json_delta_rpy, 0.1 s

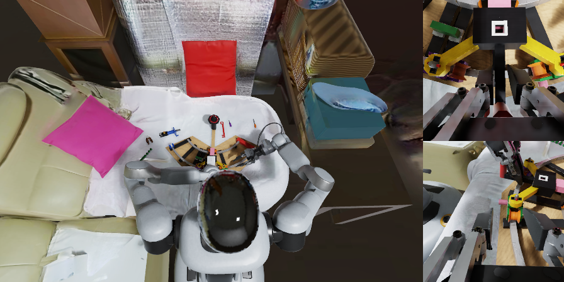R 429 -118 147, -24 84 -48, 96 27 -1, 39. L 431 28 98, 49 -3 -87, -6 -100 0, 20. Camera -80 34 1396, 47 -1 -88, -2 -100 -1

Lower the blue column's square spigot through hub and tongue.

{"right": {"grip": 0.41}, "left": {"rotation": {"roll": -0.1, "pitch": 0.0, "yaw": 0.2}, "grip": 0.23}}
